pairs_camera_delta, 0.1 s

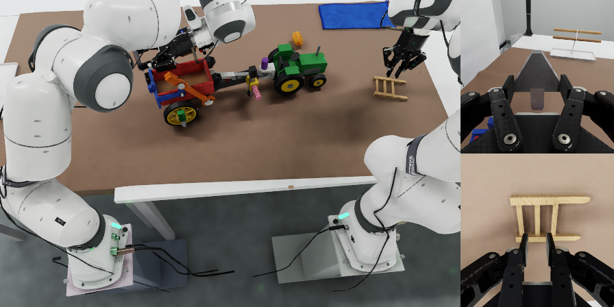R 558 -274 1075, -3 60 80, 98 16 -8, 25. L -263 -277 918, -94 34 7, -28 -87 40, 59. Camera 914, 0 -44 -90

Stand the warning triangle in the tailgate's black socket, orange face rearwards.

R: position x=+0 y=+0 z=+0 grip=+1 | L: position x=+4 y=+6 z=+22 rotation rx=-2.0 ry=+0.0 rz=-0.5 grip=-39
